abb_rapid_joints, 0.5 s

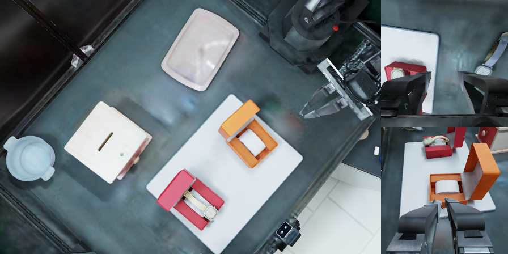R joints 74 -23 59 114 -70 -61, -127 -239 162, 18 83 -52, 98 -19 3, 0. L joints -41 -5 37 13 50 36, -172 206 91, 3 -21 -98, -8 97 -21, 42. Camera 11 13 848, 7 -7 -100, -76 -65 0
T_ROB_R: MoveAbsJ [73.6,-22.8,59.3,114.0,-70.4,-60.7], vmax, fine, tool0;
T_ROB_R: g_MoveTo 0.0;
T_ROB_L: MoveAbsJ [-41.0,-4.8,36.9,12.6,49.9,35.8], vmax, fine, tool0;
T_ROB_L: g_MoveTo 41.6;

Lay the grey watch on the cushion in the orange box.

T_ROB_R: MoveAbsJ [83.8,-19.6,52.1,118.5,-78.4,-60.5], vmax, fine, tool0;
T_ROB_L: MoveAbsJ [-47.5,-4.7,45.8,1.2,49.2,54.7], vmax, fine, tool0;
